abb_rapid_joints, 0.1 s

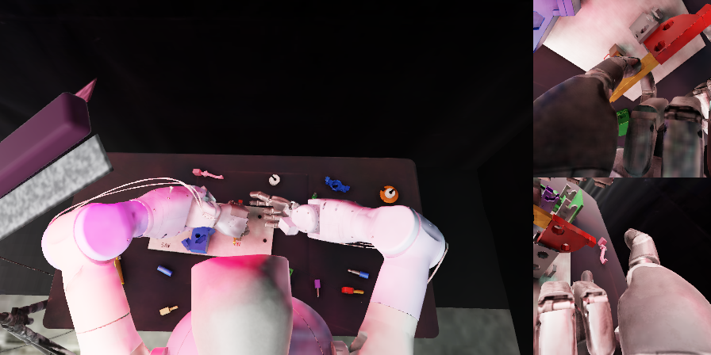R joints 105 -25 -57 86 62 7 1, 477 -4 112, 20 98 4, 1 -5 100, 66, tips -60 -51 201, -57 -130 203, -28 -74 101, -8 -76 93, 11 -84 84. L joints 121 -17 -63 92 -130 -37 9, 411 48 94, 33 -8 -94, -12 -99 4, 6, tips -42 88 189, -43 102 189, -28 79 96, -7 80 91, 12 87 82. Camera 74 -35 1201, 41 -1 -91, -3 -100 0
T_ROB_R: MoveAbsJ [105.0,-24.7,-56.6,86.0,62.4,7.5,1.1], vmax, fine, tool0;
T_ROB_R: g_MoveTo 66.3;
T_ROB_R: Set_thumb [-59.9,-50.8,201.3];
T_ROB_R: Set_index [-57.3,-129.8,202.9];
T_ROB_R: Set_middle [-28.2,-74.5,100.9];
T_ROB_R: Set_ring [-8.4,-76.0,92.8];
T_ROB_R: Set_little [11.2,-84.0,83.8];
T_ROB_L: MoveAbsJ [121.0,-16.5,-63.2,92.3,-130.3,-37.4,8.6], vmax, fine, tool0;
T_ROB_L: g_MoveTo 6.1;
T_ROB_L: Set_thumb [-41.8,88.3,189.3];
T_ROB_L: Set_index [-42.5,102.0,189.4];
T_ROB_L: Set_middle [-27.7,78.8,96.3];
T_ROB_L: Set_ring [-6.9,80.3,90.8];
T_ROB_L: Set_little [12.4,86.7,82.1];

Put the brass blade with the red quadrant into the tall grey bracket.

T_ROB_R: g_MoveTo 69.7;
T_ROB_R: Set_thumb [-59.5,-51.6,201.4];
T_ROB_R: Set_index [-57.3,-129.7,202.9];
T_ROB_L: MoveAbsJ [120.4,-16.3,-63.3,91.7,-130.6,-37.4,8.3], vmax, fine, tool0;
T_ROB_L: g_MoveTo 0.0;
T_ROB_L: Set_thumb [-42.1,87.7,189.7];
